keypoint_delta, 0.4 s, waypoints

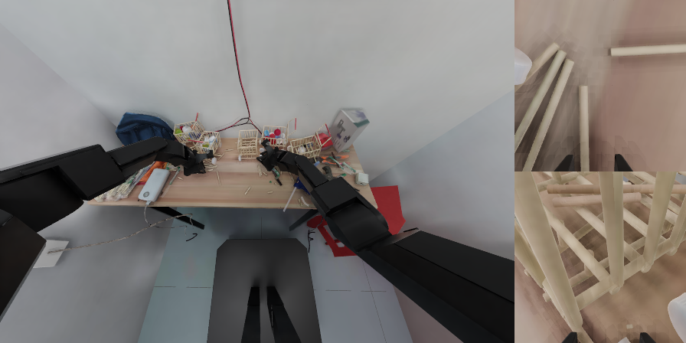R 12 586 415, -67 53 52, 62 -1 79, 29. L -255 577 335, 24 96 14, 27 7 -96, 20. Base. Camera 608, 0 87 49, 100 0 0

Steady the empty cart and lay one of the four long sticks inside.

R500501498503500503497500496 L498503498502501495498501503 B500500500
